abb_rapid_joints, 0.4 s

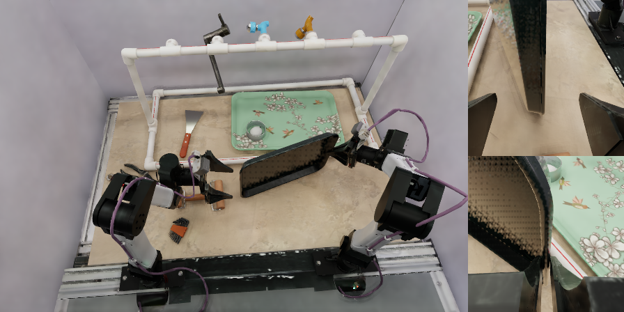R joints -28 90 48 -15 -74 -56, 342 -314 128, 59 77 -24, 79 -61 -1, 8. L joints -18 100 29 69 76 1, 252 48 132, -7 -100 -1, -100 7 2, 89. Camera -155 42 971, 51 -2 -86, -7 -100 -2
T_ROB_R: MoveAbsJ [-28.3,89.8,47.6,-15.2,-74.3,-56.3], vmax, fine, tool0;
T_ROB_R: g_MoveTo 7.5;
T_ROB_L: MoveAbsJ [-18.4,100.1,29.5,69.0,76.0,0.6], vmax, fine, tool0;
T_ROB_L: g_MoveTo 89.3;

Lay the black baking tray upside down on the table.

T_ROB_R: MoveAbsJ [-28.4,89.1,47.7,-16.0,-75.2,-56.1], vmax, fine, tool0;
T_ROB_R: g_MoveTo 0.0;
T_ROB_L: MoveAbsJ [-21.2,103.3,32.2,72.7,73.9,-1.9], vmax, fine, tool0;
T_ROB_L: g_MoveTo 54.5;
